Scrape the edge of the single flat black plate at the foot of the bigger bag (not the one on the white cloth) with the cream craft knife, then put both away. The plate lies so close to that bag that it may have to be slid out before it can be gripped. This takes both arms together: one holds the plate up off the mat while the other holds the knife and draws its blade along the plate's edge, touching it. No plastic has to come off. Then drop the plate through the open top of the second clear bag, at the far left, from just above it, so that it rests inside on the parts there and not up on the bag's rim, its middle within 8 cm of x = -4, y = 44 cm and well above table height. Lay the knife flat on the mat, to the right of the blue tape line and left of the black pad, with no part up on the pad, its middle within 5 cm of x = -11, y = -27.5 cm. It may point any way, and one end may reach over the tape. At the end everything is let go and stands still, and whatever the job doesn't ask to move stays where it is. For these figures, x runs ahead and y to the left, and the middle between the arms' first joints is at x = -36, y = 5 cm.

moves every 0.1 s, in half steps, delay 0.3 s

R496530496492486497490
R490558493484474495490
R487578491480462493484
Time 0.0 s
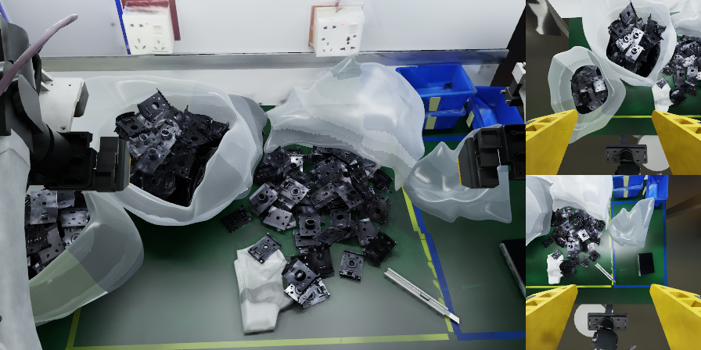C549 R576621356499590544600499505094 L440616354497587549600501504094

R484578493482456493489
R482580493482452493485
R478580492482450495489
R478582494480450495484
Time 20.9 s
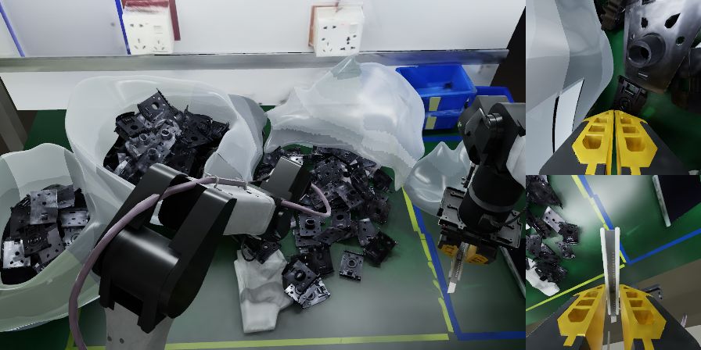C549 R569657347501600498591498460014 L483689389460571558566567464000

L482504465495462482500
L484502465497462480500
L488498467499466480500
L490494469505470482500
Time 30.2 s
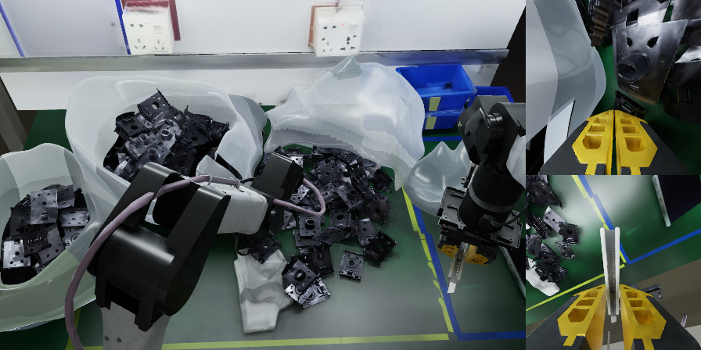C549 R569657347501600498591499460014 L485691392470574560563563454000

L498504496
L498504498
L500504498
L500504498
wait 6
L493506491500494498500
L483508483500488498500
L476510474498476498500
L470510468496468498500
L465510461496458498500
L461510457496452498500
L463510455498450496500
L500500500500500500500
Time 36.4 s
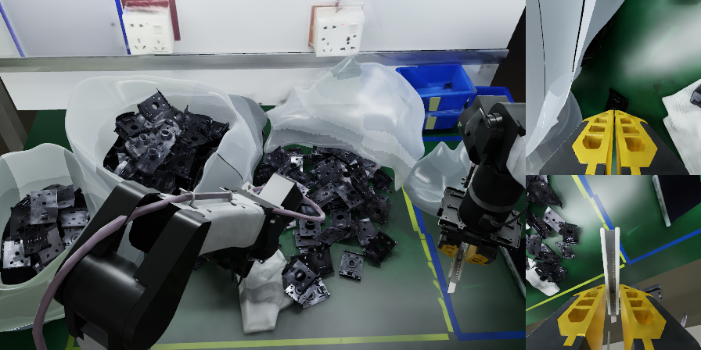C549 R569657347501600498591499460014 L475686370453577543577560478000

L478508502
L468514498496504502500
L455526485490506505500
L459530479488506505500
L467532480488506505500
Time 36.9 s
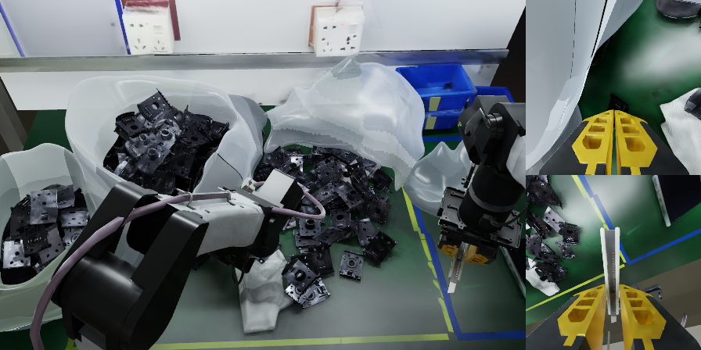C549 R569657347501600498591499460014 L475684373455576547579559481000

L475532484488504503500
L477532486488504503500
L479536485488502503500
L481544481486502503500
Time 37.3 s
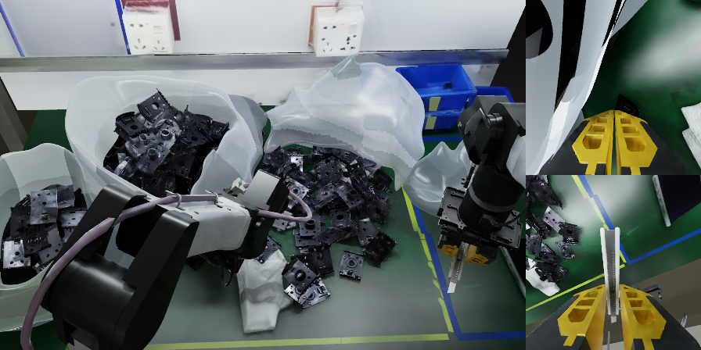C549 R569657347501600498591499460014 L471685373454575548578560480000

L483548479486502503500
L484552477486502503500
L482552473484502505500
L482550471482502505500
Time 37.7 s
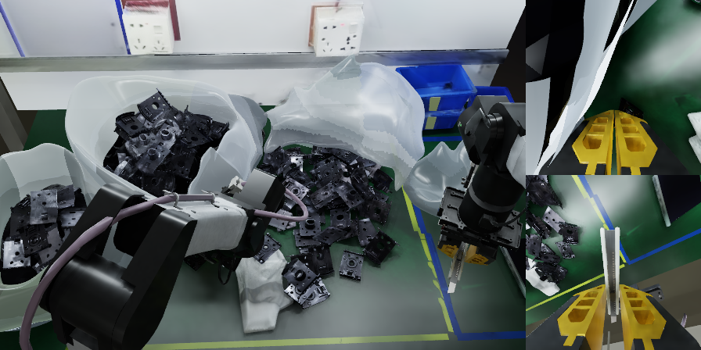C549 R569657347501600498591499460014 L471685375455575549578559481000

L482548473482502505500
L482546475482502505500
L482546475482502505500
L484546475482502505500
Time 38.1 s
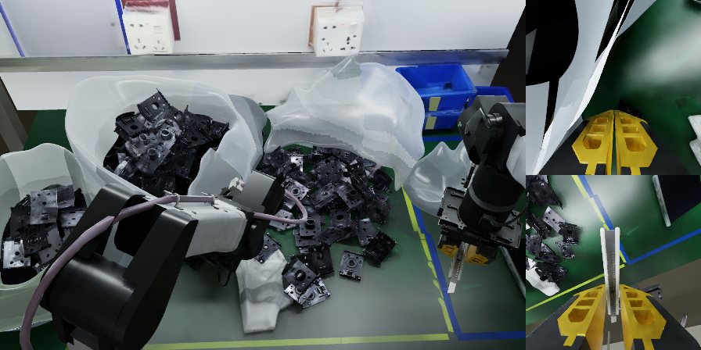C549 R569657347501600498591499460014 L471686375455574550578559482000

L488536477486502503500
L495520488492502501500
L497510492
L497510492
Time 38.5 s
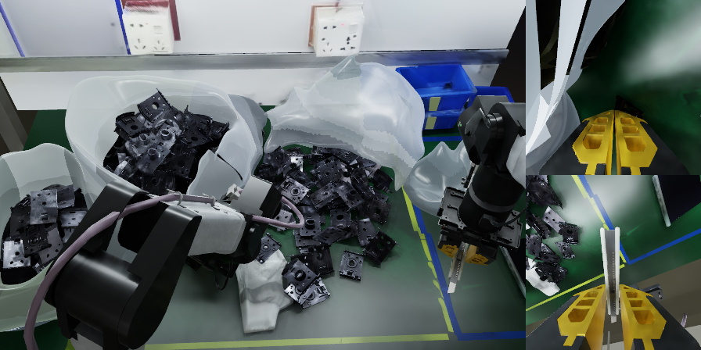C549 R569657347501600498591499460014 L469690372454576545577560478000

L497510492
L497510492
L497508492
L497510492
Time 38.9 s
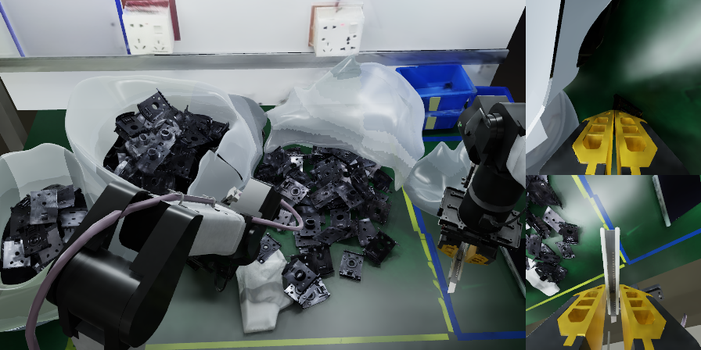C549 R569657347501600498591499460014 L469691372454576546577560477000

L497510492
L497510492
L497510492
L497508492
L491510481498496502500
L488510471502492506500
L483510459502486506500
L482510449500482506500
L482510441498478502500
L484510439496474498500
L486510437494472496500
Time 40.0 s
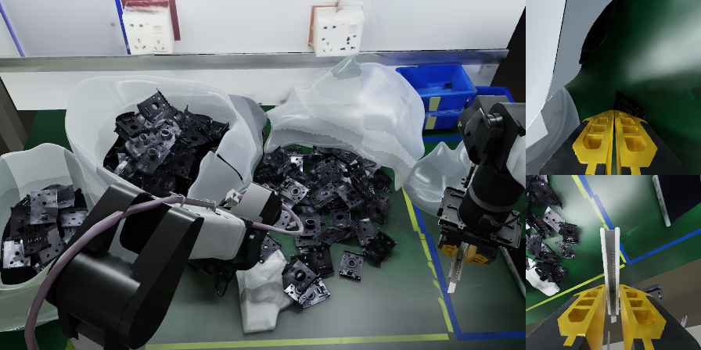C549 R569657347501600498592499460014 L468691370451574546576562482000

L490512439496472494500
L494512439497474490500
L496514438497474490500
L499514434495476488500
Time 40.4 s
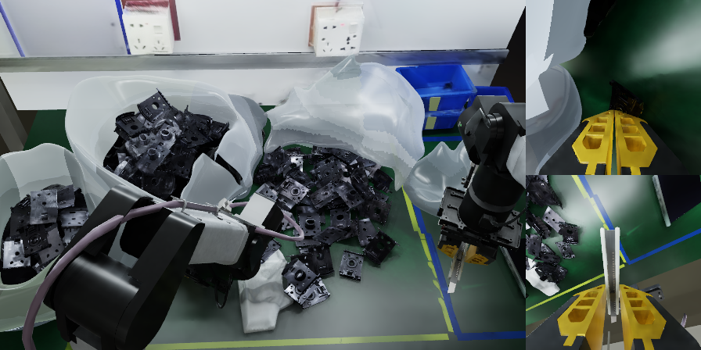C549 R569657347501600498592499460014 L465690364444573539576564490000

L501516434493476487500
L503518430491476487500
L503520430491476487500
L505520430483486489500
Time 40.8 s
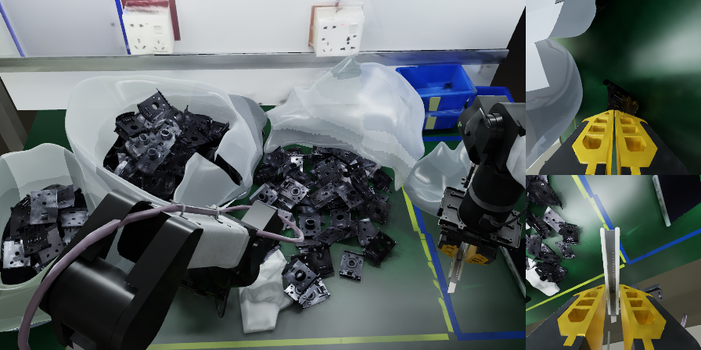C549 R569657347501600498592499460014 L463689358441573534578563500000

L503518428473494490500
L508518442473498490500
L519508479489498489500
L522498506499500490500
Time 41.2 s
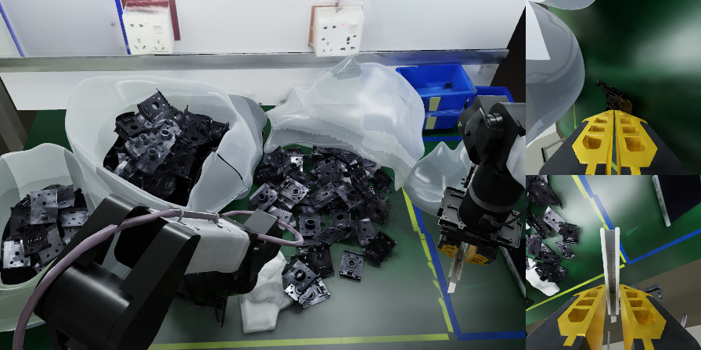C549 R569657347501600498592499460014 L460690349438575524577563502000

L525496510501500490500
L525488512501500490500
L527482514501500490500
L525466514501506480514
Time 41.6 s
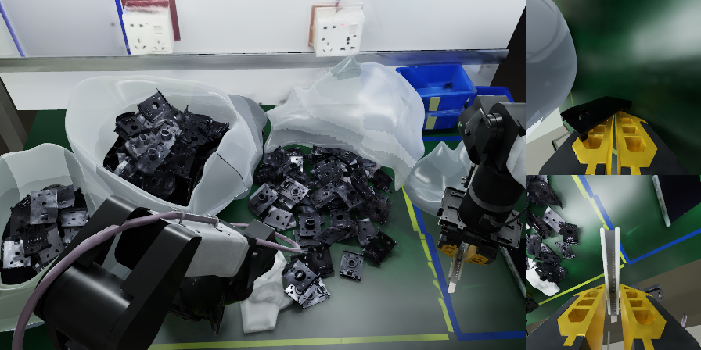C549 R569657347501600498592499460014 L460691346439577520578563499000

L523450518504514470507
L521448515507520460513
L513456509505524458508
L506470498501528460518
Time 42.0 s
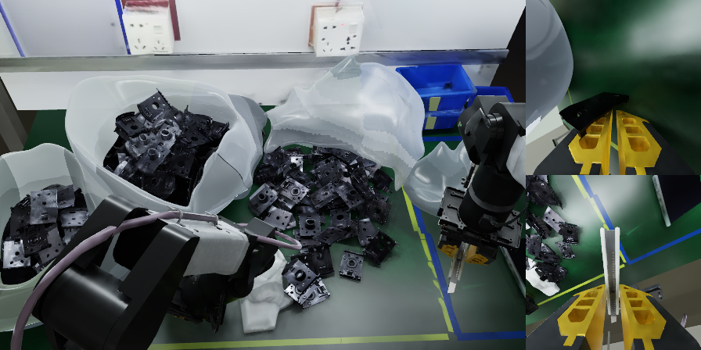C549 R569657347501600498592499460014 L461690345445582517582557495009

L506476496499530460512
L508476497499532460517
L510476497501534458512
L512476497501534456518
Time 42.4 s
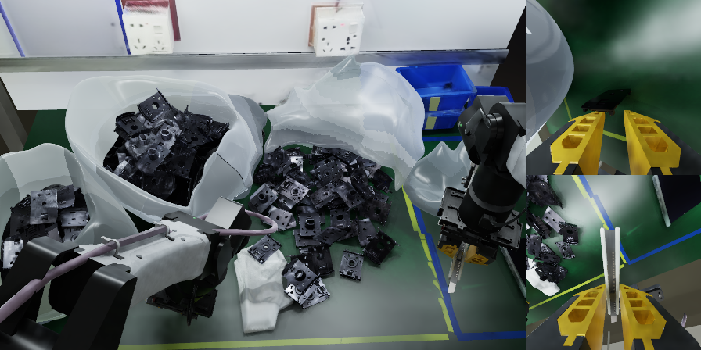C549 R569657347501600498592499460014 L461685345465591522592538489028

L514476497503534456513
L516474497503536456517
L516474497505536454512
L520476499506530466506
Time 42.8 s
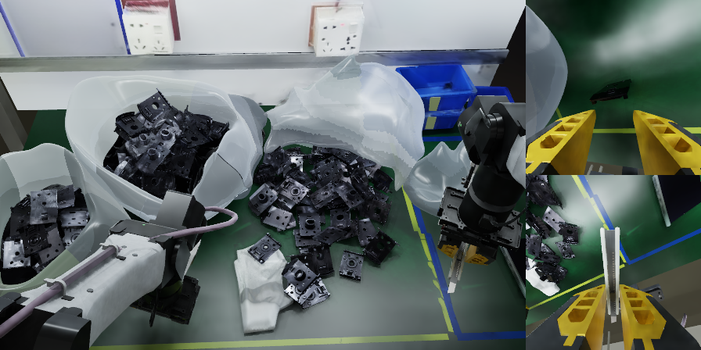C549 R569657347501600498592499460014 L459683343488597522596517478052

L522480502507524480500
L520482505507516490500
L514482505506508494500
L508482507506504496500
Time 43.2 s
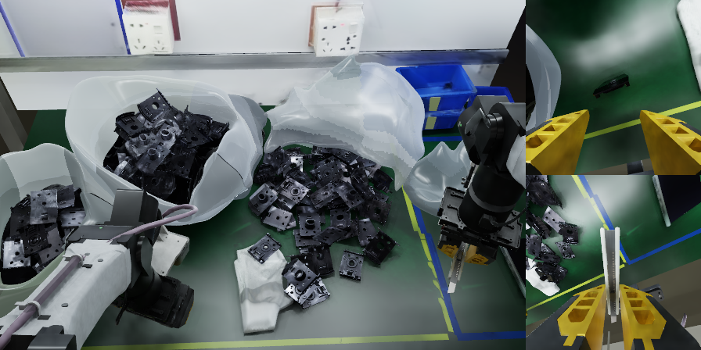C549 R569657347501600498592499460014 L459682341508597521594500467064

L506482506506502498500
L503484508506502498500
L503486508
L501490508
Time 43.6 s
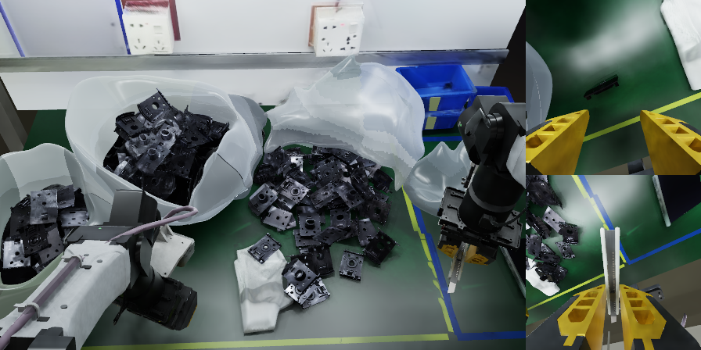C549 R569657347501600498592499460014 L460681341510597522593498464064

L501492508
L501492508
L501492508
L501492508
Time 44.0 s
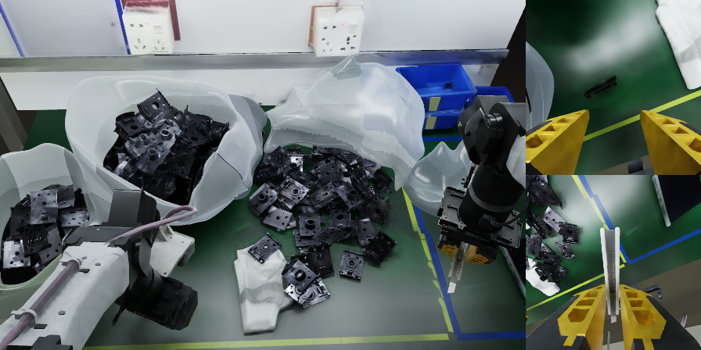C549 R569657347501600498592499460014 L460681341511597522593498464064

L500496506
hold
hold
hold
L501502510508488501500
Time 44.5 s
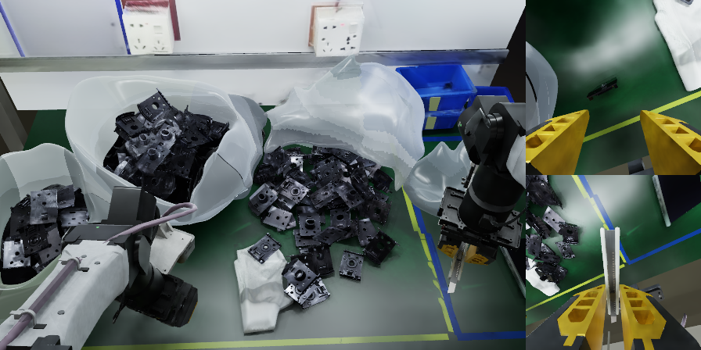C549 R569657347501600498592499460014 L460680342511597523593498464064

L501502520516474499500
L498506522520462497500
L495520508514456497500
L492530501510452497496
L490530503510450497500
L488530503510450497500
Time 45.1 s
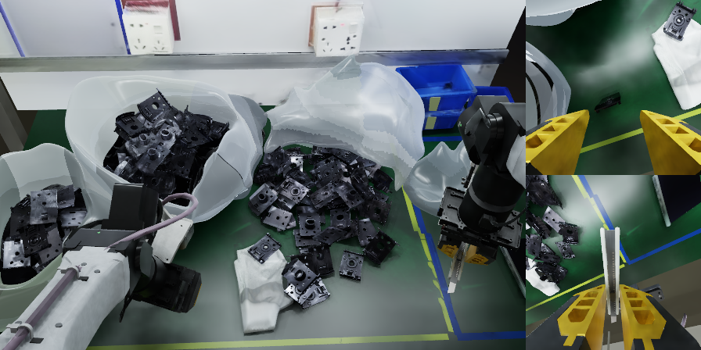C549 R569657347501600498592499460014 L462677349511592539597500475064

L486530501510450499500
L484530493504460500500
L481530491500472502500
L480532493496482504500
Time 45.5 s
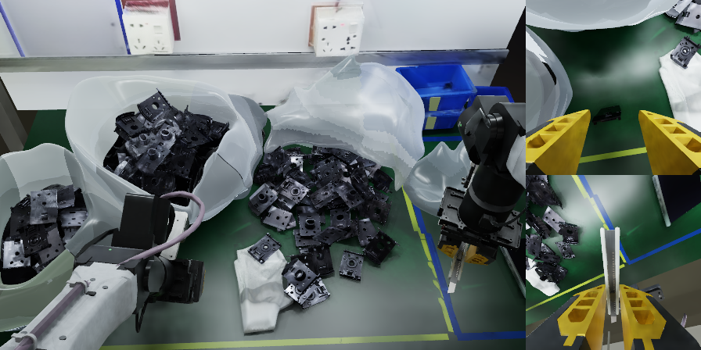C549 R569657347501600498592499460014 L463678353505587550600497494061

L483534491494488506500
L485540489492490505500
L485540491494492506500
L485540487492492505500
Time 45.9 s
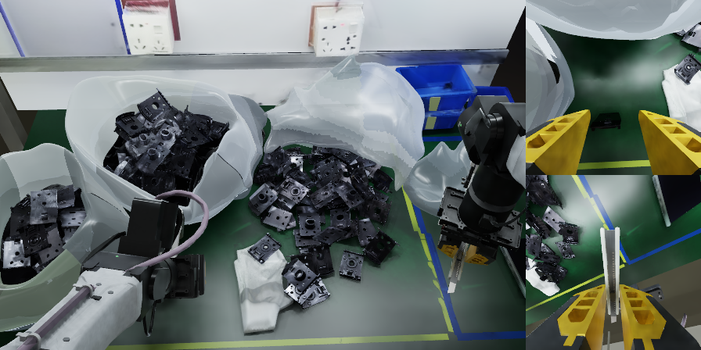C549 R569657347501600498592499460014 L462679354502585553600496503060

L485538481490494505492
L485534481492494505492
L485532481492494505500
L487532479492494505500
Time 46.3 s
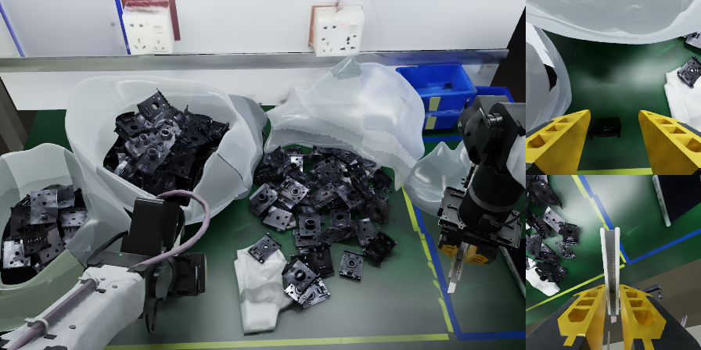C549 R569657347501600498592499460014 L462680356502585553600496503056

L487532479492494505500
L487526483494494506500
L489514491496496504460
L492506495498496504460
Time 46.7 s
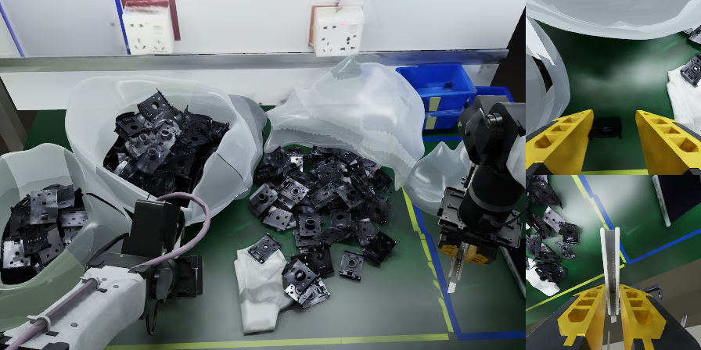C549 R569657347501600498592499460014 L462682354501586551600496504053

L498502498500498502466
L500500500500500500465
L502500500500500498465
hold
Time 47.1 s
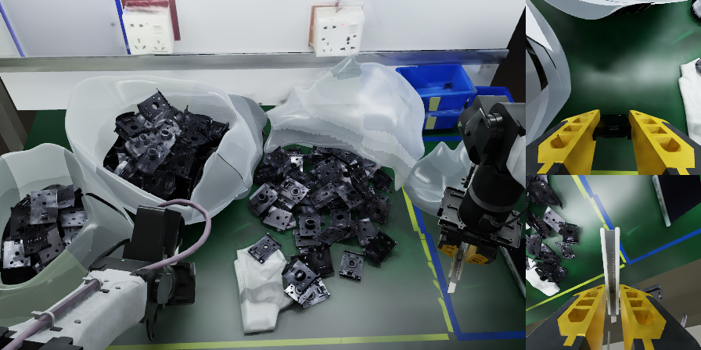C549 R569657347501600498592499460014 L460684353498587550600499506036

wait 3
L510474495501502490490
L519446489499502480490
L537428493502502468490
L551412518513500459490
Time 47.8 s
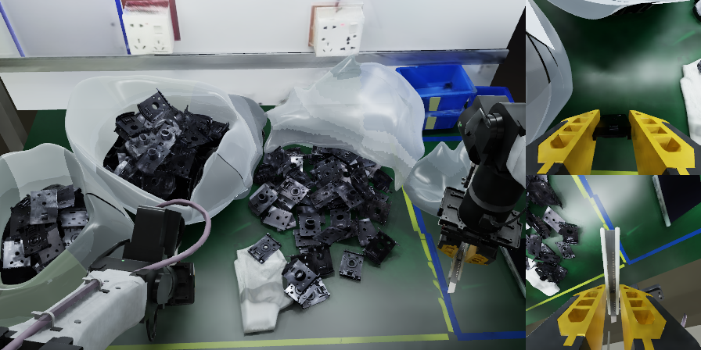C549 R569657347501600498592499460014 L460684353498587549600499507036

L570418527515500451490
L581430522512500447490
L589438516508500442490
L595436517510502441490
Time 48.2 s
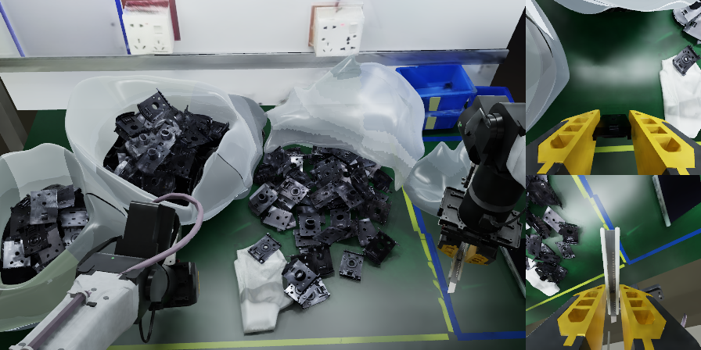C549 R569657347501600498592499460014 L465677350511587548598484507036

L599432519510502441490
L599434513508502440490
R485502509500490500490 L596440507504502440490
R471504518500478500490 L594446501502502440490
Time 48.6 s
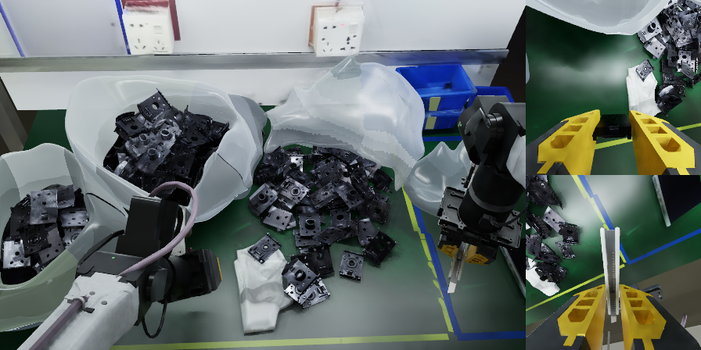C549 R569657347501600498592499460014 L477671352533580551591458507036

R460506527498468500490 L591458490496502442490
R456508533498464500490 L589468484492502443490
R453504539500462500490 L592472480492502443490
R453502539504462500490 L592480478490502445490
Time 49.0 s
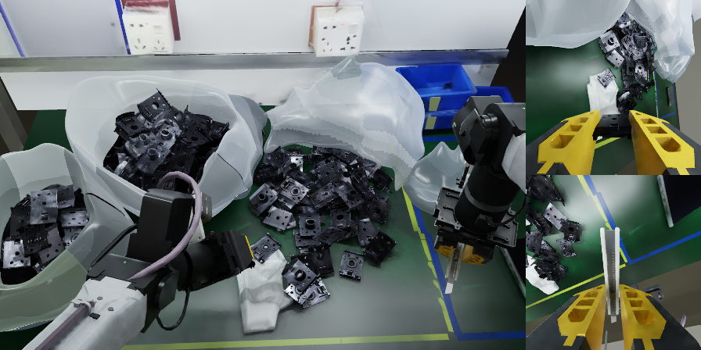C549 R566658347501600497594498466014 L491663354554563556575434503036

R453502541504462500490 L590492474486502447490
R453504541502462500490 L586498474484502449490
R453504541502460500490 L584500474483502451490
R451506541502460500490 L580502477483500453490
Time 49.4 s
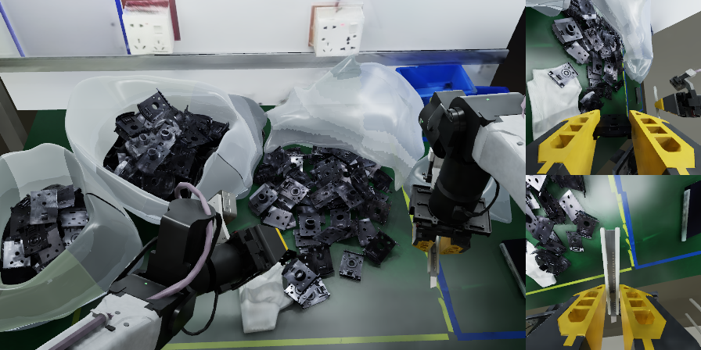C549 R559659352501600496599498485014 L506658353571542557552415497036

R453504539504462502490 L571506483483496457490
R459504535504466502490 L559508490482494465490
R466502530504472500490 L546510495484494471490
R474502524502480500490 L526508502487494481490
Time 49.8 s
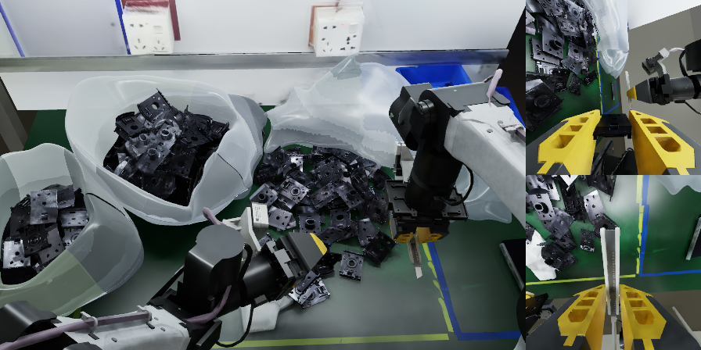C549 R552660357502600496600498504014 L521655349583519552525403495036

R476502522502482500490 L520508501489494485490
R479502521502484500490 L522500500495496486490
R479502519502484500490 L526498498497498486490
R479502519502486500490 L522502502497498490490
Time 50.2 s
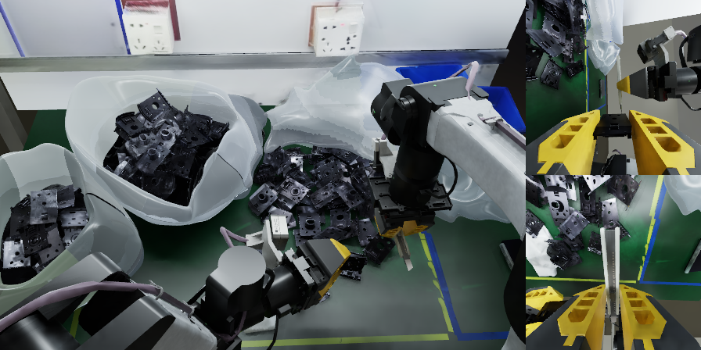C549 R549660359502600496599498514014 L527656348584510553512401501036

R481502519502488500490 L520498503499498490490
R481502517502488500490 L522492504501498490490
R483502517502488500490 L524490504501498490490
R483502517502488500490 L524486506501498488490
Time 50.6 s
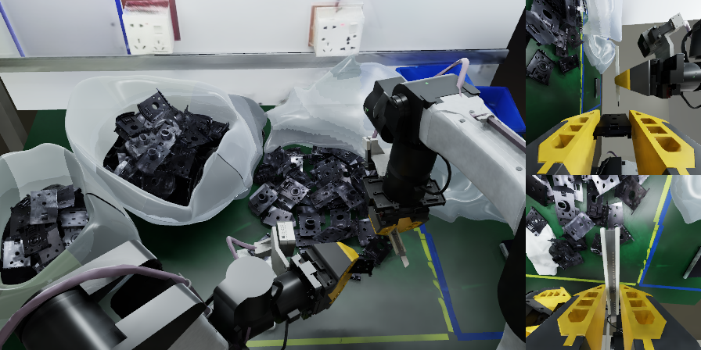C549 R547660361502600496598498520014 L530657347585506553505400502036

R485502515502490500490 L519484509503498490490
R487502513502492500490 L515482511503498492490
R489500513 L513480511504498494490
R489500513 L513480509506500494490
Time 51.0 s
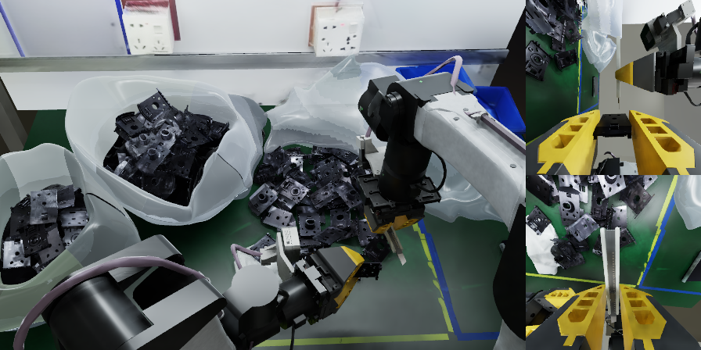C549 R545661361502600496597499523014 L532658346585503553501400504036

R489502511 L513480509506500494490
R489502511 L513482509506500496490
R493502510 L510484507
R495500508 L506492504
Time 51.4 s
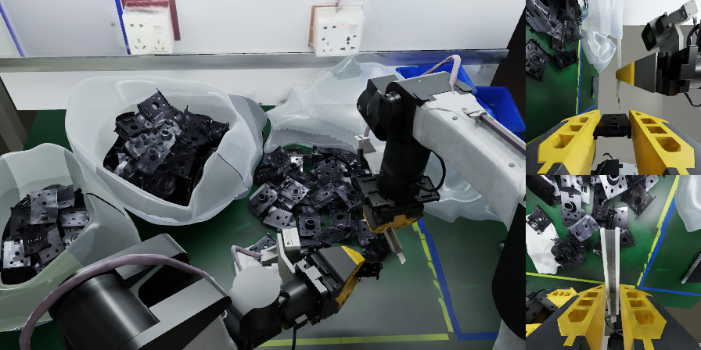C549 R545661362502600497597499525014 L532658347584502554500400504036

R498500504 L502496502
hold
hold
hold
